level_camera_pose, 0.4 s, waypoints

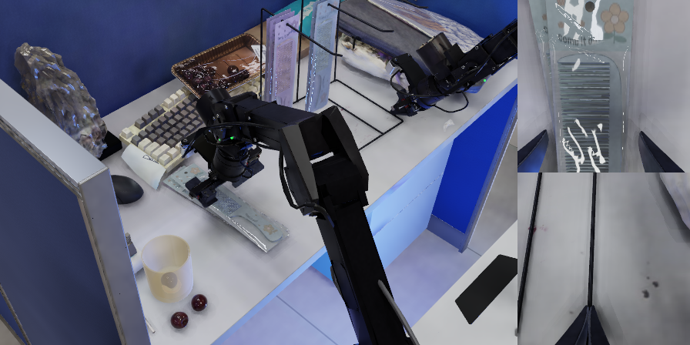R 310 831 1057, -50 78 37, 75 17 64, 4. L -70 818 785, -21 96 18, 71 2 71, 77. Camera 843, 0 70 72, 100 0 0
R577708514450578537575517564004 L482704446479596518571502571077

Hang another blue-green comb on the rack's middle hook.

R577708514451578538575517564000 L482705446480596519571501571047
